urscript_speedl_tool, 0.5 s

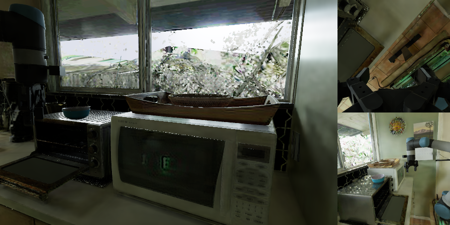R -387 116 548, -3 100 -1, 33 0 -94, 85. Camera 428, 0 16 99, 100 -1 0

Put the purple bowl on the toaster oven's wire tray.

speedl(in_tool([0.029, -0.094, -0.025, 0.09, 0.02, -0.03]), a=5)
rq_move(171)
